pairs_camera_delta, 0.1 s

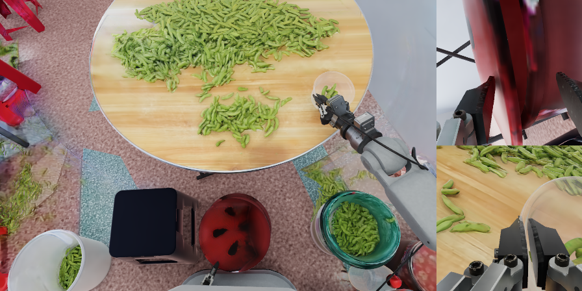R 318 -161 886, -30 -63 72, 85 -51 -9, 8. L -8 524 1184, 47 -63 61, -11 65 75, 47. Camera 880, -6 -38 -92

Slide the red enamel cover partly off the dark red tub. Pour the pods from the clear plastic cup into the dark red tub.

R: position x=+0 y=-4 z=-9 rotation rx=+2.1 ry=-0.8 rz=+0.2 grip=-8 | L: position x=-2 y=+5 z=-1 rotation rx=-0.3 ry=-0.2 rz=-0.1 grip=-16
